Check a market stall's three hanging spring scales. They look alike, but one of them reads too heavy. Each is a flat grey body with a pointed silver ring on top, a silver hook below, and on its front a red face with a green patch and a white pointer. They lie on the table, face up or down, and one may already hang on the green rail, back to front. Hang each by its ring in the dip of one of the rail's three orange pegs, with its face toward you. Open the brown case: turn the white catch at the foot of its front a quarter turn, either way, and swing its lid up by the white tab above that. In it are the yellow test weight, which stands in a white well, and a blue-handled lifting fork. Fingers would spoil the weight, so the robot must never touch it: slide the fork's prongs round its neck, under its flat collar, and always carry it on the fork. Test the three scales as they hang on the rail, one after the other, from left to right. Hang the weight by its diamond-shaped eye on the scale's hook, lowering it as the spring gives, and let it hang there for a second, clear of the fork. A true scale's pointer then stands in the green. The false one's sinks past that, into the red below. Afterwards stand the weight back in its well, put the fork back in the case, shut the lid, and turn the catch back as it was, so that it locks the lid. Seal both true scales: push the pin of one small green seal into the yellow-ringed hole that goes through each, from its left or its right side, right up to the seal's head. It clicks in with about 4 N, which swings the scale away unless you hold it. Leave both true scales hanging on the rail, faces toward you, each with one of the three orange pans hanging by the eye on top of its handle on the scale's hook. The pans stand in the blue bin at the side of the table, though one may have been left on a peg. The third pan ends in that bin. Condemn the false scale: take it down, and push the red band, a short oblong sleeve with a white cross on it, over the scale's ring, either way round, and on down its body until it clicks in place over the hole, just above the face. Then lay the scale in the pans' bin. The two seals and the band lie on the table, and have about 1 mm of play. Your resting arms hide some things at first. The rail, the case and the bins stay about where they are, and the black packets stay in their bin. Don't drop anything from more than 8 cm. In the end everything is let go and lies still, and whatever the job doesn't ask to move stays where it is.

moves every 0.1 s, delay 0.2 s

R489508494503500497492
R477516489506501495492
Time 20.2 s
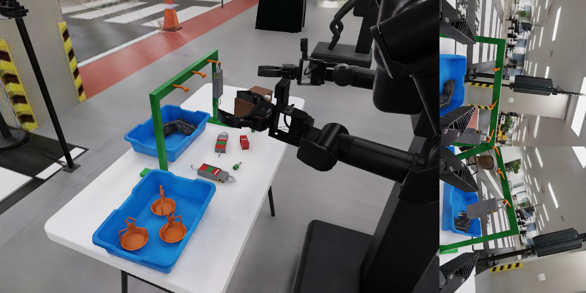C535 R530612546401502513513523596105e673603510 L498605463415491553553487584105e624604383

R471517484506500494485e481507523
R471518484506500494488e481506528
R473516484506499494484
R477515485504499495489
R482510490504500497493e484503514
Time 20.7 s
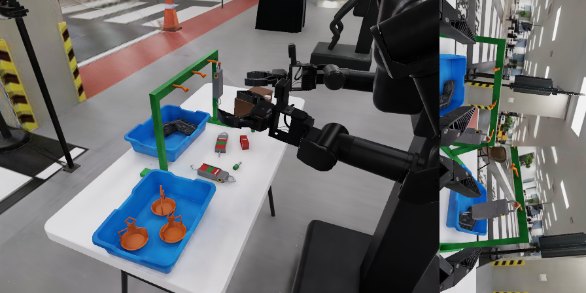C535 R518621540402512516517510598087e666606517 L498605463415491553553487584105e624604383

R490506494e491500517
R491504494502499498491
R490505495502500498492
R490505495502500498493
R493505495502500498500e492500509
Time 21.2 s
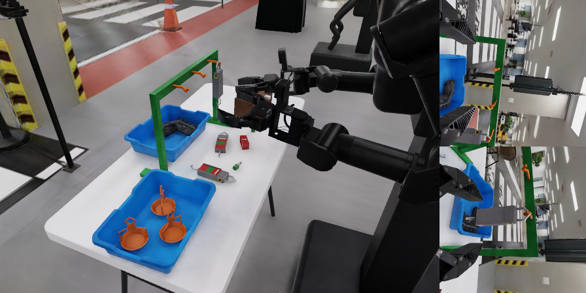C535 R511625536403515517517504598075e659607521 L498605463415491553553487584105e624604383

R494503497e493499511
R493504497502500499500
R493504496
R494504496501500499500
R496502498e496499507
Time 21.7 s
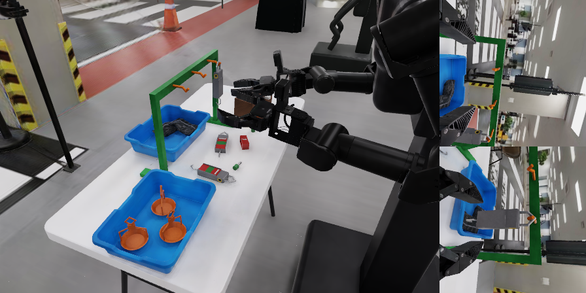C535 R508627535403517517518501598072e656608524 L498605463415491553553487584105e624604383

R498500499e498499508
hold
hold
hold
hold
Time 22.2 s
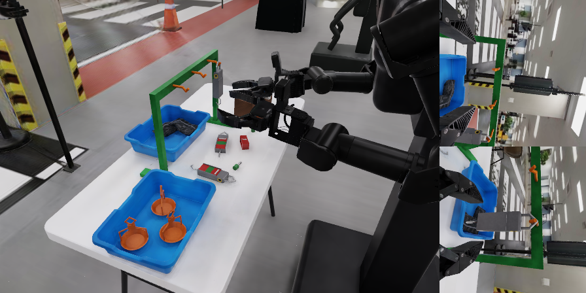C535 R507628534403518518518500598072e654608525 L498605463415491553553487584105e624604383

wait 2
R490502503
R482504505
R482503504
R485502502500500499500
R487502502e487499509
R489501502e489499510
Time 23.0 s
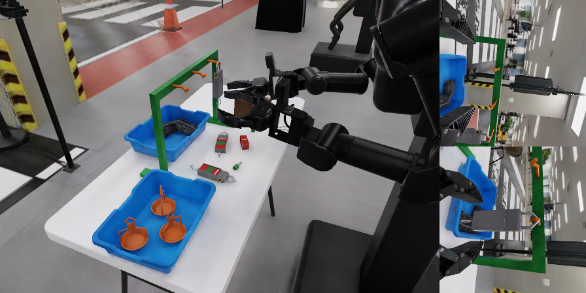C535 R502629536403518518518500598072e649609526 L498605463415491553553487584105e624604383

R492502502
R493501501
R492501501
R494501500
R495501500
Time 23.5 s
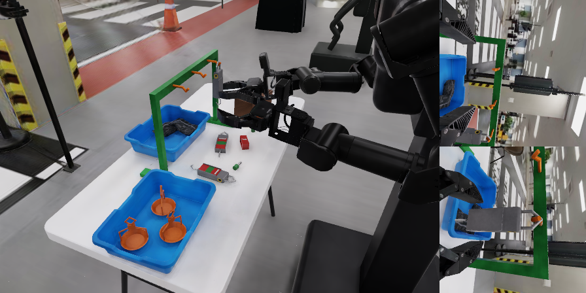C535 R496630537403518518518500598072e644609528 L498605463415491553553487584105e624604383

R495501500e495498507
R497500499501499500460e496498508
R499500500501499500460
R500500499500500500466
R500500500500500500484
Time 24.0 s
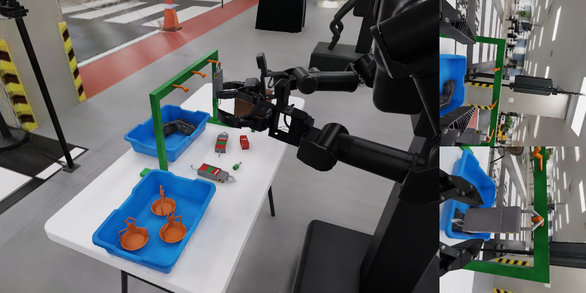C535 R495630537403518517518500598056e642608530 L498605463415491553553487584105e624604382

R500500500500500500484
R500500500500500500484
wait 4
R502494499 L503504504501507496500
R503489498 L506508508501514493500
R510488495 L505508506500516492494e472495460
R517491494 L505508506501517492494e467494458
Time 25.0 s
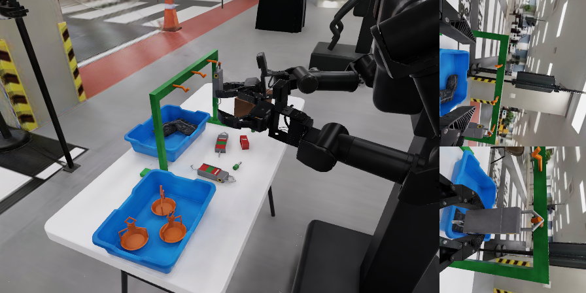C535 R495629536403519517517499598047e644608530 L500607465421495561561483577105e621604378

R522497489499498499490 L506507507500517493492
R524499486497496499490 L505509507501516492494
R520500484495491498490 L504508507501516493494
R514501484493487498490 L504509506500516493500
R510500486492486498490 L504509506500516492494
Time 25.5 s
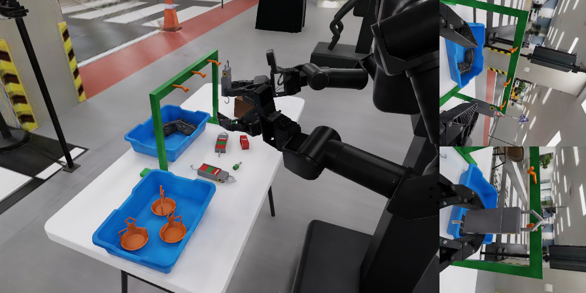C535 R505628530403521509510504599047e651606533 L504611470444503583578469554095e608602365

R508501486492485497490 L504509506501516492495
R508501486492484496490 L503509506501516492494
R507499487492485497490 L503510506501516492500
R506499487492485497490 L503509507501516492494
R506502486492484496490 L505510508501516491495
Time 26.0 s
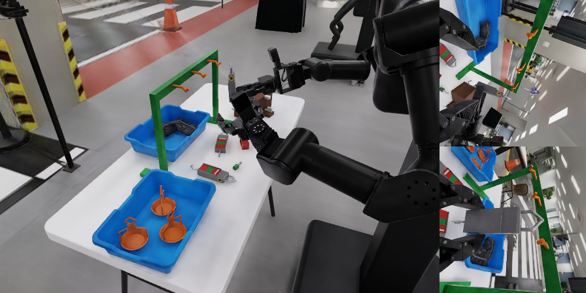C535 R510628521406526477482520596047e654601541 L508616474473507596585456527087e593601361

R505501488492484497490 L505510508501516492494
R505501488492485497490 L505510508501517492500
R506502486492485496490 L504510508501517491494
R506502485491484496490 L503510508500516492495
R506502486491484497490 L505510508500516492494
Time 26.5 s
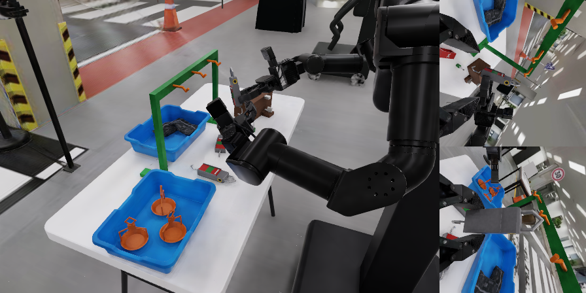C535 R514630512420526446457538582047e649598548 L512621478505506600581442499080e575600365

R506502487492485497490 L505510508501517491500
R506502485492485496490 L504510509501517491494
R505502485491484496490 L504510509501516491500
R505502484491484497490 L502506506500509495500
R505502485492485496490 L499503503
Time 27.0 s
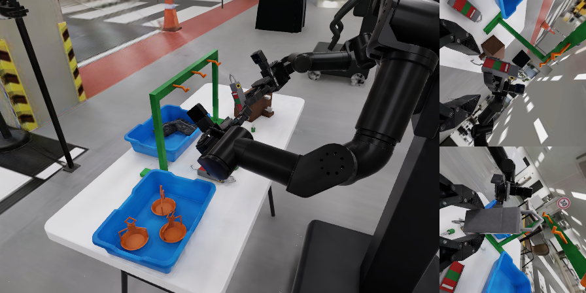C535 R518631504439520423440552561047e639597551 L515625481534501594569431476073e560598374

R505502484491484496490
R505502485491484497490
R504503486492486497490
R503502489494488497490
R502501491495490497490
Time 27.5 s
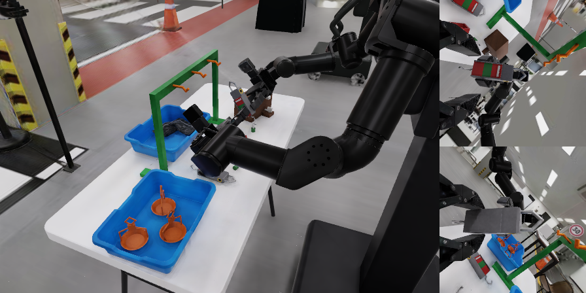C535 R523632495469507405429565528047e623596550 L515626482538500592565429473071e555597378

R500500495497495499490
R500500496498496499490
R502500495497494499490
R502500493496494499490
R502501493496494498490
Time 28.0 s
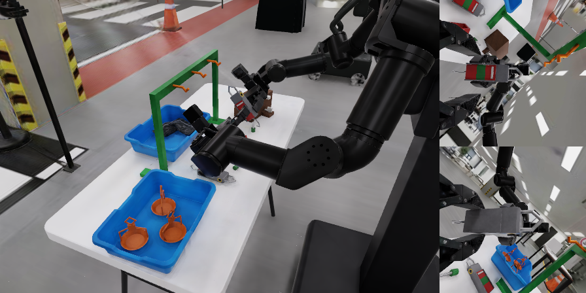C535 R525632491482502402429569514047e613595547 L515626482538500592565429473071e555597378

R502501494497494498490
R499499497498497500490
R499499499
hold
hold
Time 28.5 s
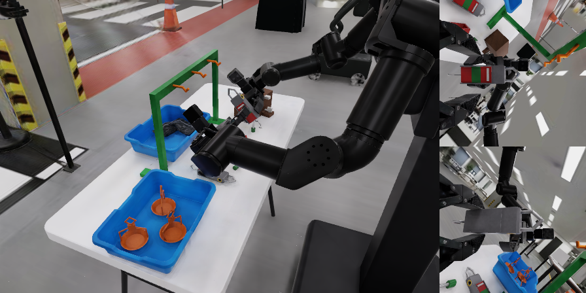C535 R526633489489497401429570506047e608594544 L515626482538500592565429473071e555597378

hold
L504500510
L507500518
L508499518501500500500
L506499514
L505499512500499500500
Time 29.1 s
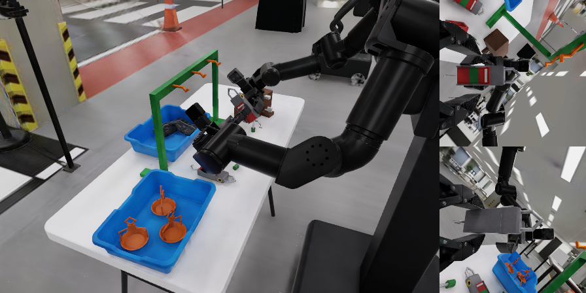C535 R525632489489497401429570506047e608594544 L517626487538500593565429474071e556598380

L506499511
L505499509
L503499508
L503499508
L503499506
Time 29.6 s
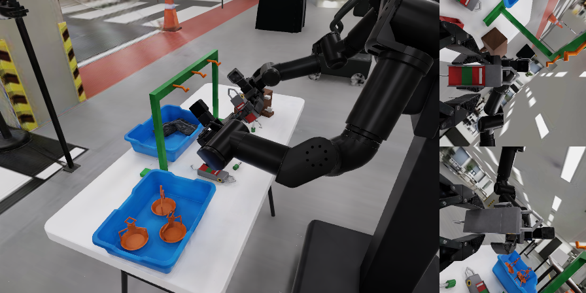C535 R526632489489497401429570506047e608594544 L519626491537501593566429474071e557600382

L503499505
L502499505
L502499504500500499460
L501499502500500500460
L500499501500500500469
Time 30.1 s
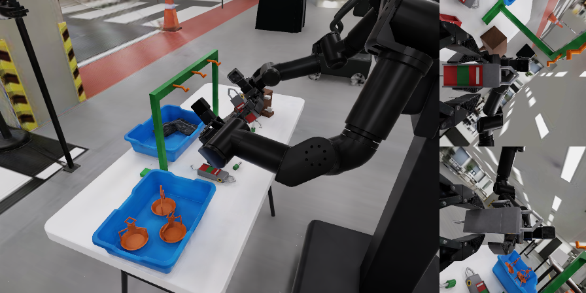C535 R526632489489497401429570506047e608594544 L520626494537501593565429474066e557600383

L500500501500499500487
L500499501500499500488
L499500501500500500487
hold
hold
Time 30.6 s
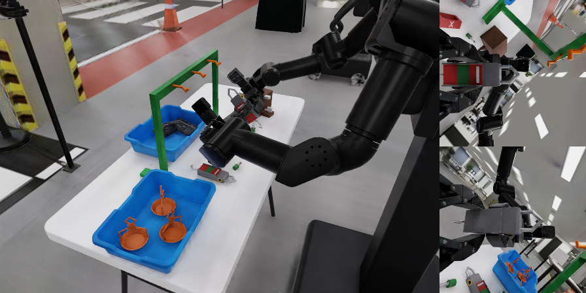C535 R526633489489497401429570506047e608594544 L520626494537501593565428474044e557600383

hold
hold
R500500499500499500520
R500500499500499500520
R499500500501500500516
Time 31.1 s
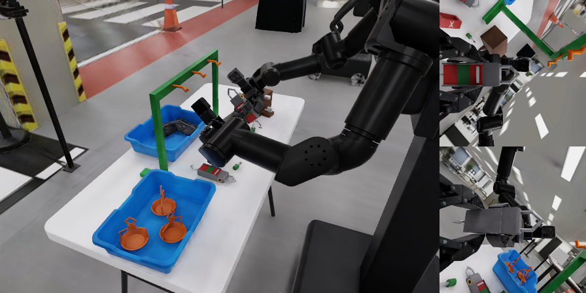C535 R526633489489497401429570506049e608594544 L520626494537501593565428474044e557600384

R499502503501501500506
R499501503
R500502502
R500501501
R499500500
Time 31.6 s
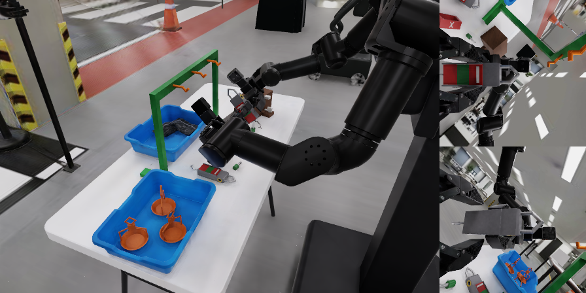C535 R526632489489497401429570505065e607594545 L520626494537501593565428475044e557600384

R501500514
R503501528
R504503536502502499500
R504503534503503499500
R507504531505506497500 L497498508499493505490
R508506529507509496500 L494496516499487510490
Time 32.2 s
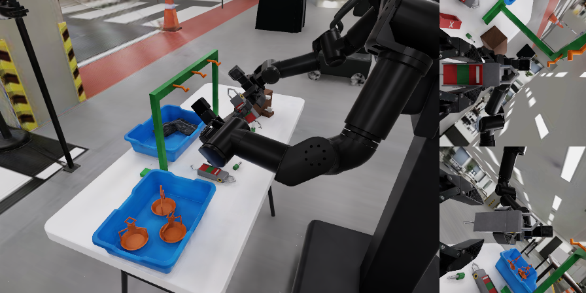C535 R527633501488499401430571508065e610592549 L520626494537501593565428474044e558601383

R513508526509511495500 L496493519499487511490
R514509523510513494500 L495495519499487510490
R516508522510513494495 L494493519499487511490
R517508521510513494495 L495495519498486511490
R516509522511513494495 L495493519499486511490
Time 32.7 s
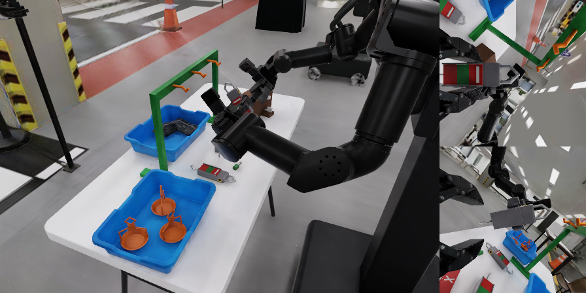C535 R531637514469515406440573532065e625590557 L516625503515509599580441493044e566604382

R516509522511513494500e540485514 L496494519499487510490
R516508522511513494500e538484512 L496495519499487510490
R517510522511513494500 L497495520499487511490
R517509521510513494495 L498495520499487511490
R517509521510513493495 L497494520499487510490
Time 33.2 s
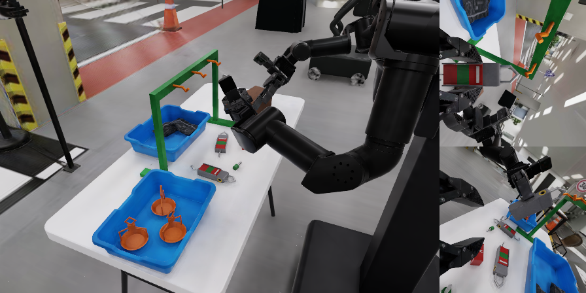C535 R538642528448540425462568563060e646583565 L510622513483513598590461520044e576609386

R516509522511513493494 L497495521499487510490e507503510
R516509522511513494500 L497495521498486510490e502502510
R517509521511514494500 L498496521498487511490
R516509521510514494500 L498494522499488511490
R516509521510513494500 L497497521498487510490
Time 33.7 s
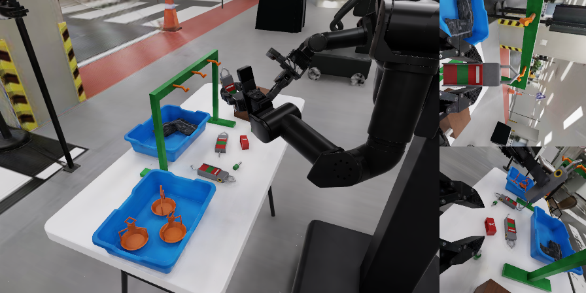C535 R545647541437560451489556582054e660577566 L506619523456509589587480545044e580611394

R516509522511513494500 L496496520498487510490e491499520
R516509522511513494494 L496496521498487510490e485497520
R515509521510513494494 L496496522498487512490
R514508521510514494494 L501498515499493506490
R514508521510514494500 L503502506e486497500
